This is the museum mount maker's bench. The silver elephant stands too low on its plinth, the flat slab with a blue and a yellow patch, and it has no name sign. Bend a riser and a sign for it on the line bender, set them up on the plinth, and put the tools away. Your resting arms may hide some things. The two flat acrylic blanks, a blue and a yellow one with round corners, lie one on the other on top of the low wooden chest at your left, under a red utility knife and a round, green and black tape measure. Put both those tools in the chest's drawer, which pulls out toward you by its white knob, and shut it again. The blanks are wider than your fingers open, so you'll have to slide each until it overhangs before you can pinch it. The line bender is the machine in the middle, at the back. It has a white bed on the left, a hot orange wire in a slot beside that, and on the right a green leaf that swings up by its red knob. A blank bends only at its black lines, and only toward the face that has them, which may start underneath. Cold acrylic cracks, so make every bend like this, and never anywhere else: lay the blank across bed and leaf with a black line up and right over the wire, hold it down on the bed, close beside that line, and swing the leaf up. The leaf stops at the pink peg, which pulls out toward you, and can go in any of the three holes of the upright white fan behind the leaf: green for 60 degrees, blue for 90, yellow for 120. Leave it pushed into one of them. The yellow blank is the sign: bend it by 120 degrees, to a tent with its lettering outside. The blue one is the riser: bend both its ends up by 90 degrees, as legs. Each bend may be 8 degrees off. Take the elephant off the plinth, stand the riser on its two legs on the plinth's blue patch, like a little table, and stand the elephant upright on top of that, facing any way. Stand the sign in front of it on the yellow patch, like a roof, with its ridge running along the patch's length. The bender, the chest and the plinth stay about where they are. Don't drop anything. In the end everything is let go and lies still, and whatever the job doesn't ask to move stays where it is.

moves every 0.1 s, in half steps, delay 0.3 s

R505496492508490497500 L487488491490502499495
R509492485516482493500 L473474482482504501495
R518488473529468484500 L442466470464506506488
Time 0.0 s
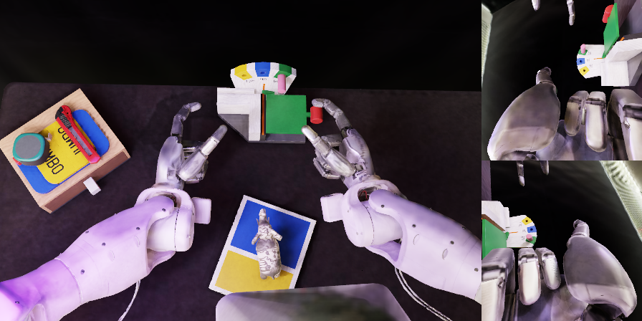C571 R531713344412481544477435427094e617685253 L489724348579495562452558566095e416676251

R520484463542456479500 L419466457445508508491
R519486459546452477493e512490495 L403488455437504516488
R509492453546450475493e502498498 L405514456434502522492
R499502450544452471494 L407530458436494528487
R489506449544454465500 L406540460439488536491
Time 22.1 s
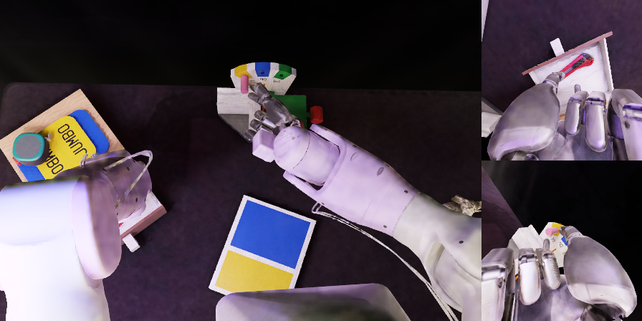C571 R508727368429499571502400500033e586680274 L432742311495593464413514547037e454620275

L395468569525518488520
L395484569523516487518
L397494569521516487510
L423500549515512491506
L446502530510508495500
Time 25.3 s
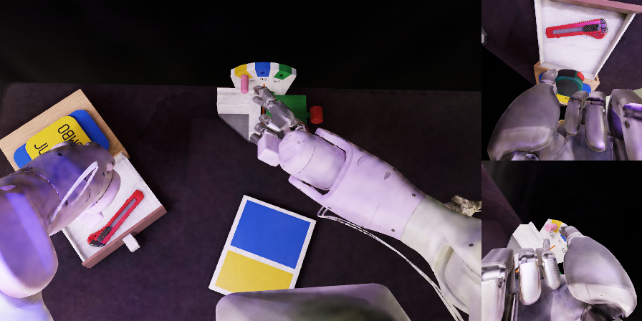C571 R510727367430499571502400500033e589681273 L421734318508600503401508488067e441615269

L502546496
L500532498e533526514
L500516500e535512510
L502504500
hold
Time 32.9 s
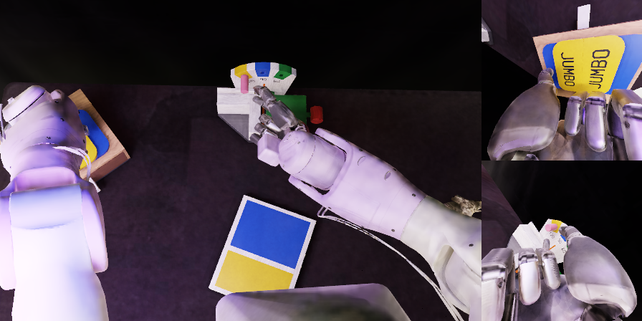C571 R510727367430499571502400500033e589681273 L410738347518598497404518522084e449636278

L524500472
L524500474
L515500485
L506500496e490494497
Le488496497
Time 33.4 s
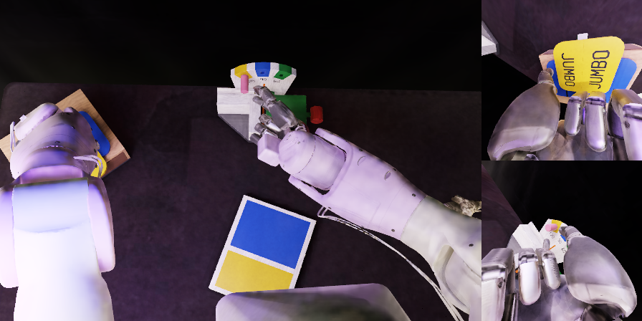C571 R510727367430499571502400500033e589681273 L416738339517598497404518522084e453629277

hold
hold
hold
L500478500498500496500
L498458500499498492500
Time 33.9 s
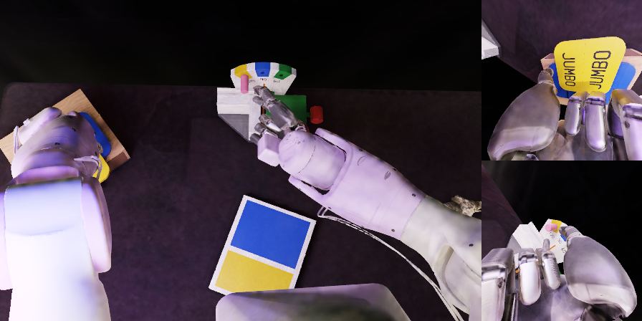C571 R510727367430499571502400500033e589681273 L417738338518598497404518522084e452626276

L495460486492490465493
L498474468486482441493
L495480460486474433489
L497480458489470431493
L497482456490462433490
L497482454492456437493
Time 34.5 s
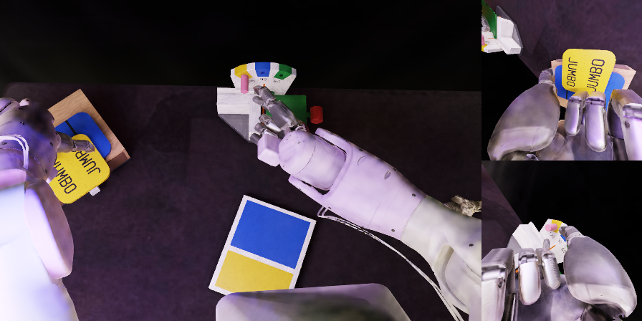C571 R510727367430499571502400500033e589681273 L418731333548587492413549511077e441623272

L495484452496450444489
L493484451497446448492
L491488447501440454488
L492494445503434460492
L487504447506430468487
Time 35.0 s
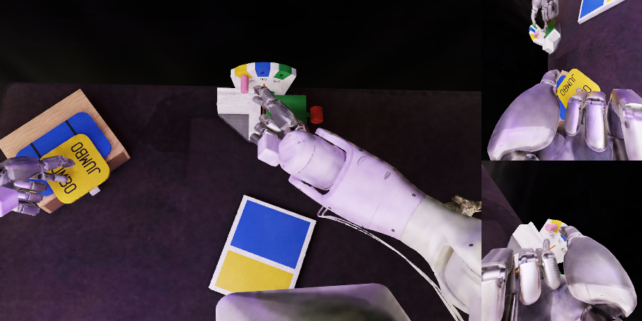C571 R510727367430499571502400500034e589681273 L419726321588545517458589480057e419625260

L481514449510428477491
L481530459513426487488
L480544469514424495492
L489556491515430509500
L495564510517434519500
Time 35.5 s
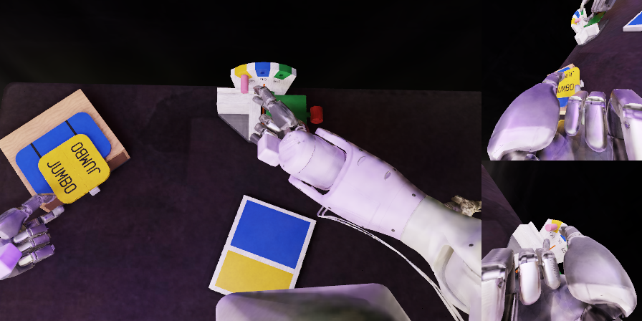C571 R510727367430499571502400500034e589681273 L416727307568516572503597475034e405623243

L501550514513452517500
L503538512507468514500
L503518510505486508500
L502506500e498512498
L500500502e495502490
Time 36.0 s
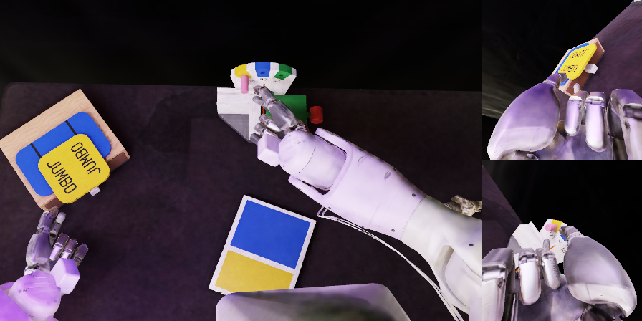C571 R510727367430499571502400500034e589681273 L414740308519508598504600491027e401636241

hold
hold
hold
hold
hold
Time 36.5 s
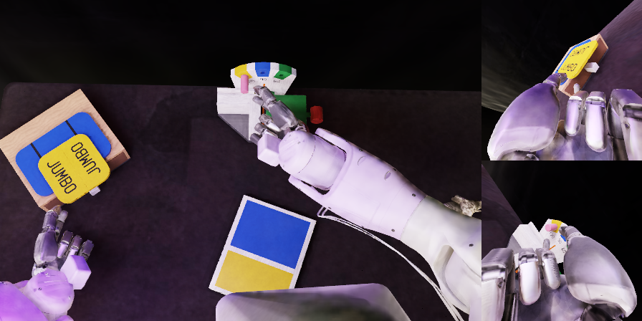C571 R510727367430499571502400500034e589680273 L415742310513506599501600494027e402640244

R504490496513496491500 L503502518
R507480492523494483500 L505504538
R513464487542490473500 L509504545
R515450481557486462500 L509504543
R520450475561486458500 L506504524498500500473
R522450469561484456500 L504502506498500500473
R526454464561482456500
R527454462563482456500
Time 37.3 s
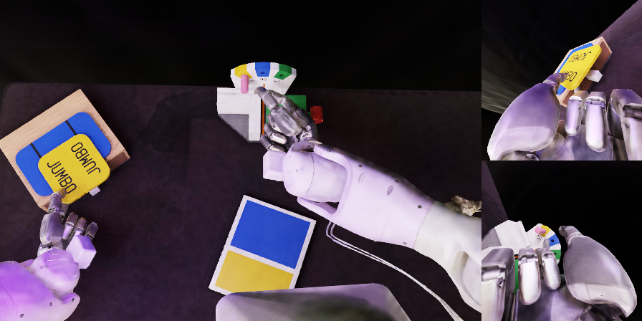C571 R512718363422493563480409464034e595678272 L416743319513506599501600494016e404641248

R527456460561484456496
R527456458561482456500
R529456456561480456500e545484479 L502478496
R529458456561480456500e548484475 L507458492
R531460456559482456500 L525428482504506494498
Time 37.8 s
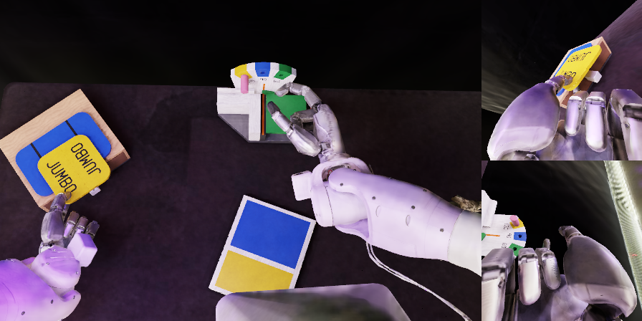C571 R517705351410496544461459418033e605671270 L416743319513507599501600493004e404641248

R529456454561480456500 L546408471509514491498e456462401
R531456452559480454500 L574414475515530479498e459484397
R531456452559480454500e544450471 L594428478520542469498
R531454454557478454500e544452465 L605438481520546469498
R533454452557480452500 L611446481518548469498
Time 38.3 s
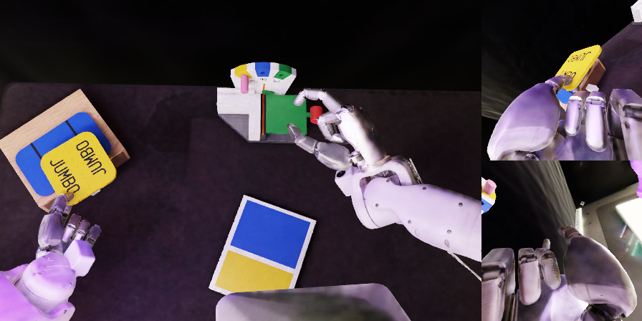C571 R524695337405515529476527407032e616660265 L425727314523502597507600497004e399633236

R531452450557480452495 L613452483518552471498
R531452450555480452495e541446449 L615454484518552475498e508508531
R531452450555480450500e546464435 L615458484516554477498e515508547
R533452452555482450500 L615460484516556477498
R534444440551484453500 L619460484517556479498
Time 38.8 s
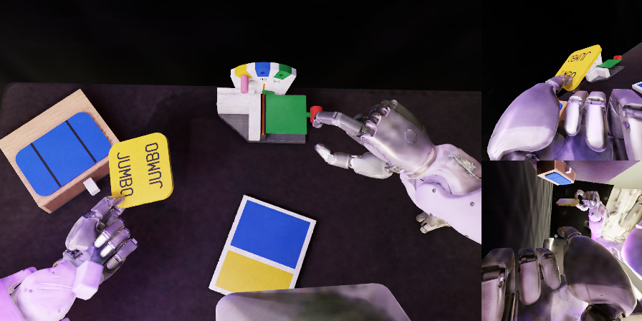C571 R531686324412540525513571431029e625645258 L452712309557477579533594504004e396633229

R537436428547486455500 L619462484517556481498
R509468454530492474500e526508446 L619462484517558483498
R477502484513498491500e502506500 L621460484517558485498
R480512495 L617462484519556487498e554526566
R494504498 L613462483519554489498e554532558
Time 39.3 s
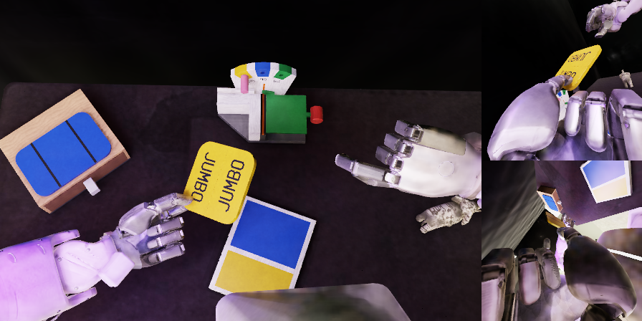C571 R541673308431563537558578476027e637637237 L483700305580453536552586497004e404635247

L583472489515540491498
L559482492510528495498
L528492496504514498498
L506496498e496512498
Le488512493
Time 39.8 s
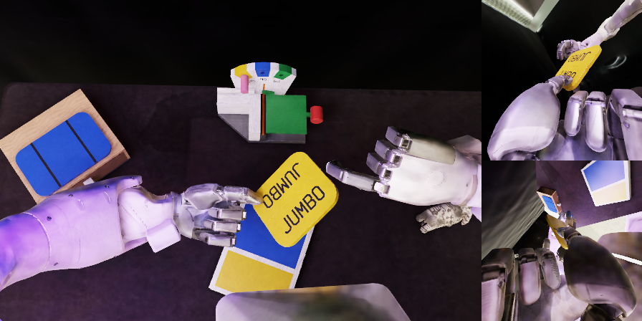C571 R538673306434563540562576481027e637637237 L512690300580442485556581483004e419640264

hold
hold
hold
hold
hold
